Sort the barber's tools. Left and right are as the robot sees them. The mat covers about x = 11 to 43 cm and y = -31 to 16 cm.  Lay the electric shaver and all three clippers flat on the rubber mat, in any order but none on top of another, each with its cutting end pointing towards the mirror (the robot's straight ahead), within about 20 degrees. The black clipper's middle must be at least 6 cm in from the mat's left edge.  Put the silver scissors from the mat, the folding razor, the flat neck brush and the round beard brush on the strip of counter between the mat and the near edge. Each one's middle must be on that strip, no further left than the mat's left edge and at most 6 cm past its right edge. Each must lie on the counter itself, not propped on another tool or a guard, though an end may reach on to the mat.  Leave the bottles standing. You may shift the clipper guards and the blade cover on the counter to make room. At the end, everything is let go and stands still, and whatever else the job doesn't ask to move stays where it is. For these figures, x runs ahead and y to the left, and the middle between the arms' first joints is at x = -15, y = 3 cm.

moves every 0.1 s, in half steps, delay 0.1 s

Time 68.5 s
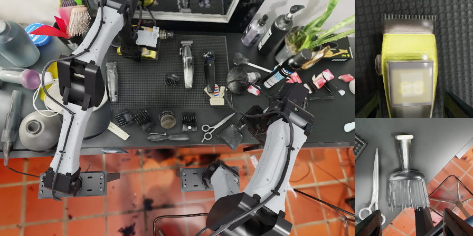C575 R579674285510599509570500428060 L487701359530595494491496400060

hold
hold
L500498500502500500460
L500498500502500500460
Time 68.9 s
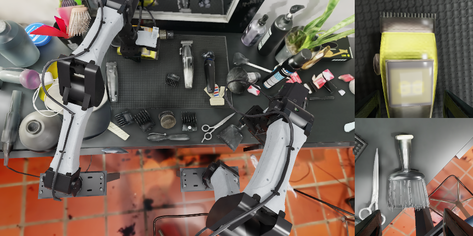C575 R579674285510599509570500428060 L487702359530595494491496400050

L500494500502500500461
L500492500500500500466
L500492500500500500466
L500492502502500500466
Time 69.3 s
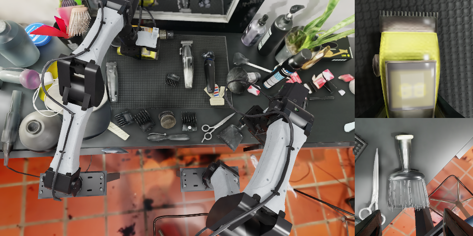C575 R579674285510599509570500428060 L487703359530595494492496400035

L500492502
L500494500
L500494500
L500494500
L500494500
L500494500
L500494500
L500494500
L500494502
L500494502
L500494502
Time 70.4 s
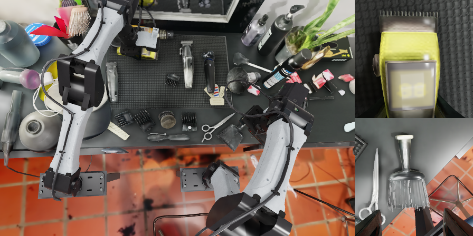C575 R579674285510599509570500428060 L486703359530595494492496400035

L501468508504500500490
L503442512508500499490
L513420519514496495490
L523420518515490493490
L526442496504462496490
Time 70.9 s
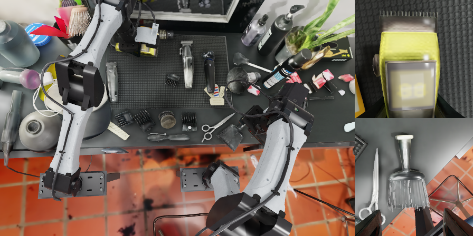C575 R579674285510599509570500428060 L486696359529596495492498400035

L531452490502434496490
L537460480500406496490
L544468473496390494490
L546480473492380493490
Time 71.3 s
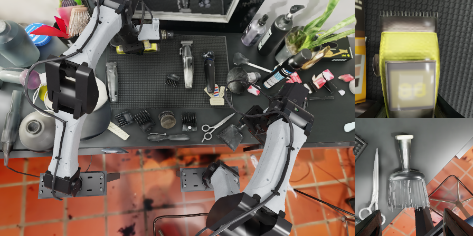C575 R579674285510599509570500428060 L488691359528596508523502403035

L540488475492372493490
L535490482494368494490
L531490484498366494490
L532488496502366494490
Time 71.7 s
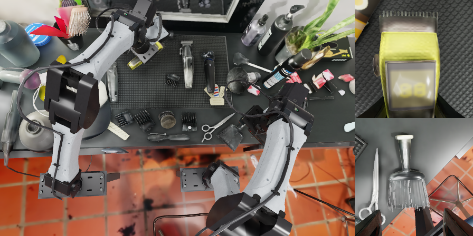C575 R579674285510599509570500428060 L495692354519596520572500431035

L536486506507364492490
L526516504506384496490
L516548503506404498490
L506570504504438502490
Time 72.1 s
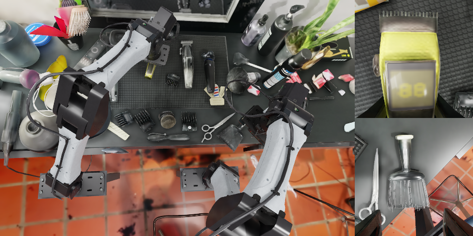C575 R579674285510599509570500428060 L500691351506596528598499482035

L498580506500462504490
L496568500498480506490
L498550502498488506490
L500536502500492506490
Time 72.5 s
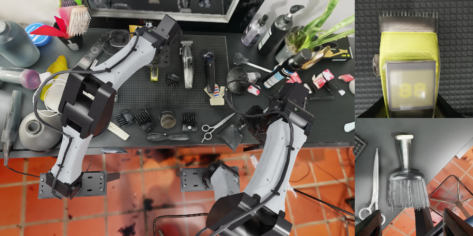C575 R579674285510599509570500428060 L500697351501596529600498501035

L502532504500496506490
L502532504500496506490
L504532504500498506490
L504528502
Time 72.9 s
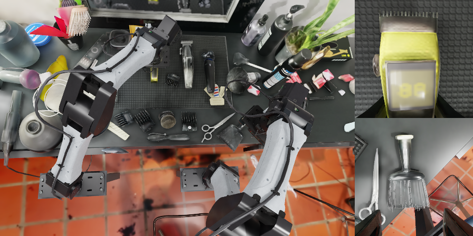C575 R579674285510599509570500428060 L500698351500596529600499503035

L506514502
L506498504
L504492506
L504492506
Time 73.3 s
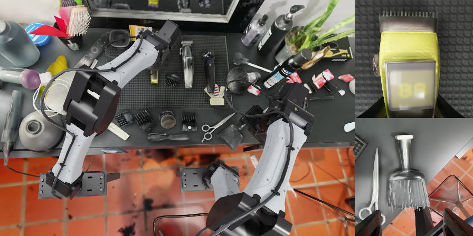C575 R579674285510599509570500428060 L500702351497596528600502503035

L504494506
L504494506
L504494504
L502496502
hold
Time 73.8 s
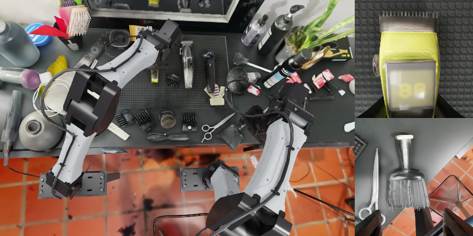C575 R579674285510599509570500428060 L500701351498596529600501503035

hold
L500498500500500500516
L500496500500500500516
L500496500500500500514
L498500496
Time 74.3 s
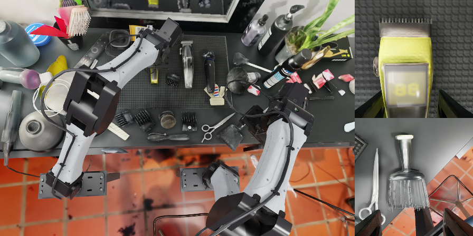C575 R579674285510599509570500428060 L501700352498595530600501504050

L502462502502500498500
L507422511506500494500
L482386501504498494500
L457364487500496496500
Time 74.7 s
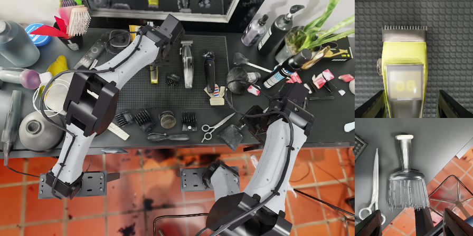C575 R579674285510599509570500428060 L501696353498595530600501504050

L404396464490494497500
L363436457484490495500
L330482441474488496500
L326512430468490498500
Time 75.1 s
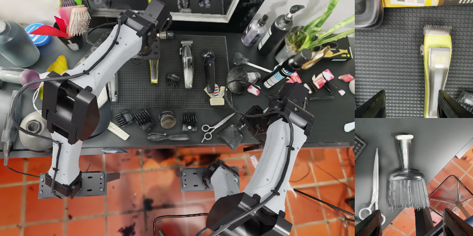C575 R579674285510599509570500428060 L486681349497596527600500509050

L362520433472498496511
L396512439478504495511
L445502456486508495505
L478498468492508493500
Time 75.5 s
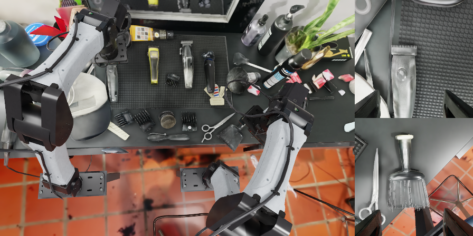C575 R579674285510599509570500428060 L463683342495599515599502516060

L494500474494506496500
L496500474494504496500
L495498478494504496500
L495498478494502496500
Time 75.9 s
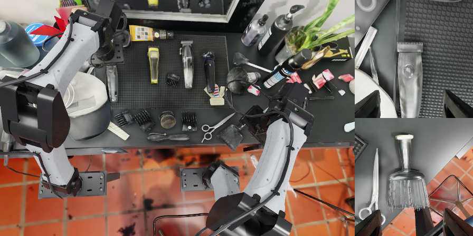C575 R579674285510599509570500428060 L462683341496599514599502513060

L495498484
L495500488
L497502492
L498502496
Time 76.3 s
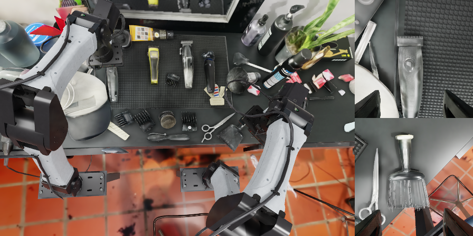C575 R579674285510599509570500428060 L462683339498599513599500512060

hold
hold
hold
L498526504
L496552506500502500500
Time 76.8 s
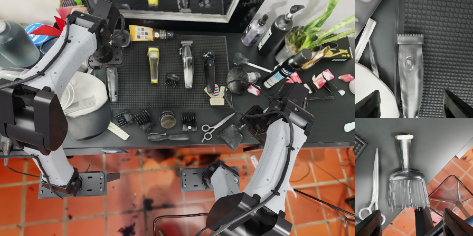C575 R579674285510599509570500428060 L462683338498599512599500512060

L496584506
L496604502
L498598496494502502500
L499590492492502503500
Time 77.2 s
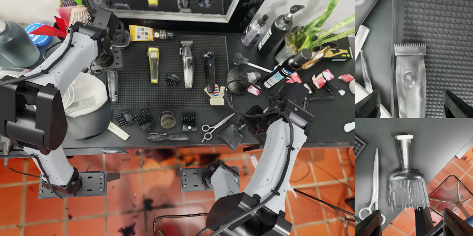C575 R579674285510599509570500428060 L461692340499599516599499512060

L498562494492502503500
L498542496494502502500
L500532498
L500530500
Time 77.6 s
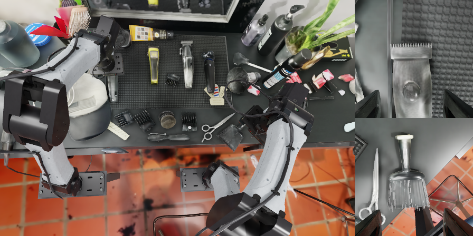C575 R579674285510599509570500428060 L461698339499599514599499511060

L500528500
L500528500
L500524500
L500514498
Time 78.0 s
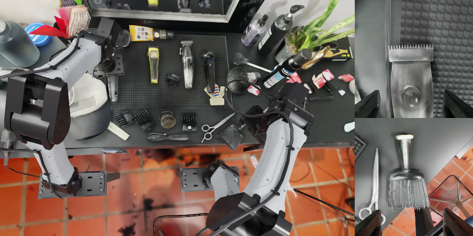C575 R579674285510599509570500428060 L461700339499599513599500511060

L500506500
hold
hold
L500502500500500500460
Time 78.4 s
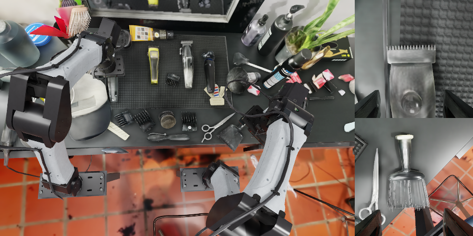C575 R579674285510599509570500428060 L461702339499599512599500511060

L500502500500500500460
L500502500500500500461
L498502500500500502463
L498502500500500502463
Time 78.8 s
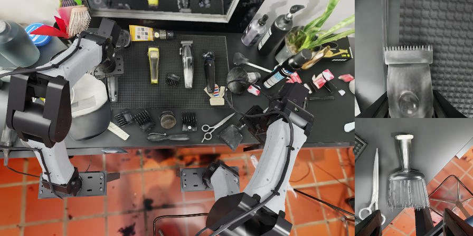C575 R579674285510599509570500428060 L461702339499599512599500511038

L498502500500500502463
L501470510504500500490
L505440520508500499490
L508424525510500499490
L516410533514500497490
L547416547514502497490
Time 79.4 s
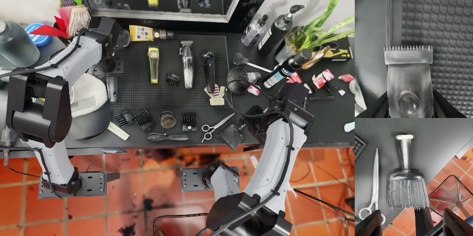C575 R579674285510599509570500428060 L461699338498599510599501511038

L576428555512506497490
L613452572512510497490
L640476571508512499490
L607518547504506500490
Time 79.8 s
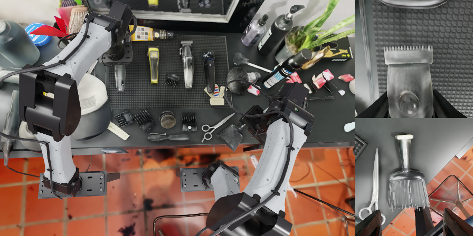C575 R579674285510599509570500428060 L472692347499599512600500506038

L569546525502502500490
L529540510
L511524515506496500490
L509500511508496499490
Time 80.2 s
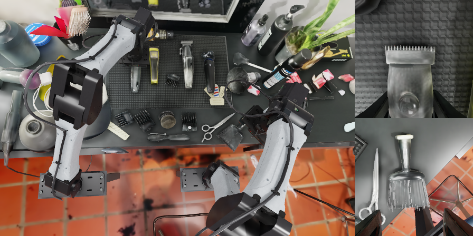C575 R579674285510599509570500428060 L483702349499600509600501502037

L507500511506496498490
L506500502
L504500502
L504500500
L504500500
L504500500
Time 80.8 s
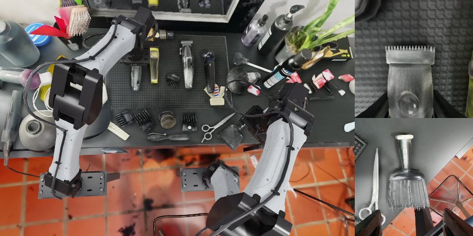C575 R579674285510599509570500428060 L483702350499599511600500502037

hold
hold
hold
L502498500502498500514
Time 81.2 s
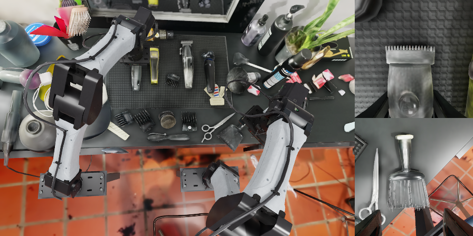C575 R579674285510599509570500428060 L483702350499599511600500503037

L500498500502500502514
L500496500502500502513
L498492498
L504458506504502498500
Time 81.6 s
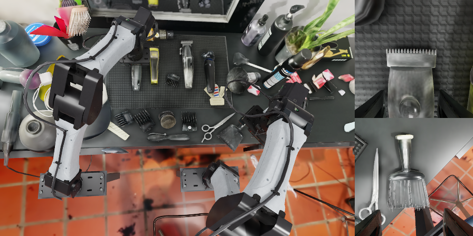C575 R579674285510599509570500428060 L483702351499599513600500505050

L509426515508502497500
L509384515510502495500
L511348517512502495500
L499344488510502495500
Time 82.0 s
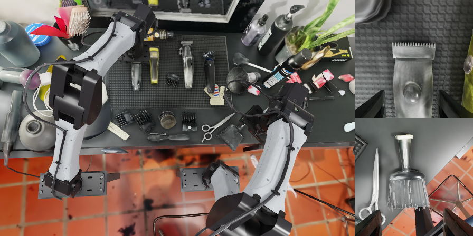C575 R579674285510599509570500428060 L483696350498599510600502505050

L486352463508502497500
L482380447506504496510
L482402447508504497510
L487434461506504496505
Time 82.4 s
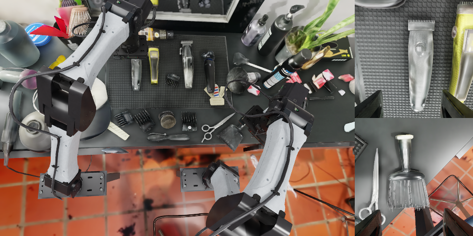C575 R579674285510599509570500428060 L480680345498599510600502505057

L493456478
L499468488
L501470490
L501470490
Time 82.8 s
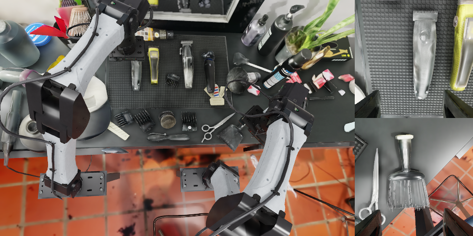C575 R579674285510599509570500428060 L479677342498599511600501505060

L501470490
L501472492
L502476494
L502488496
L504498498
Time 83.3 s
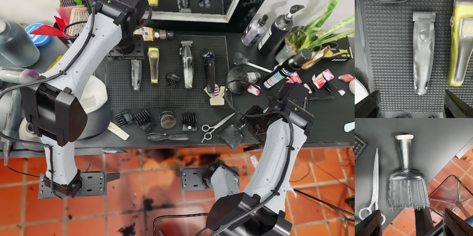C575 R579674285510599509570500428060 L479673342499599513600500505060

hold
hold
hold
hold
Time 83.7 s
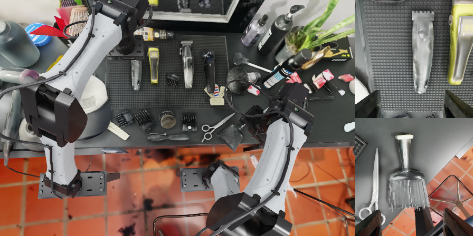C575 R579674285510599509570500428060 L479673341499599513600500504060

hold
hold
hold
hold
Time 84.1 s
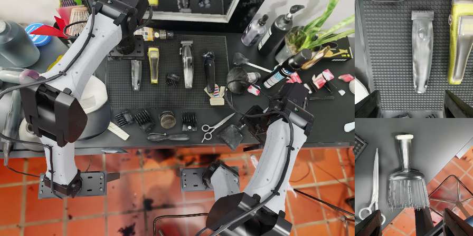C575 R579674285510599509570500428060 L479673341499599513600500504060

hold
hold
hold
hold
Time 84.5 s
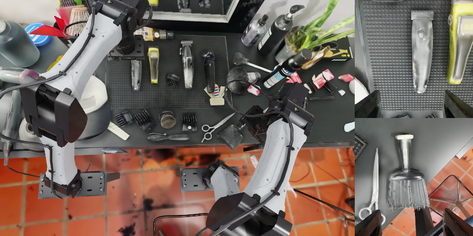C575 R579674285510599509570500428060 L479673341500599513600500504060

hold
hold
hold
hold
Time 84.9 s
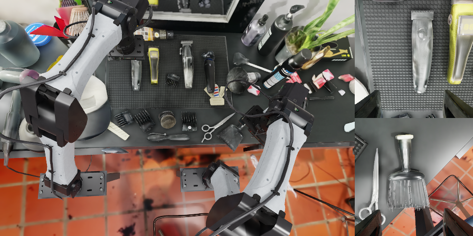C575 R579674285510599509570500428060 L479673341500599513600500504060

done
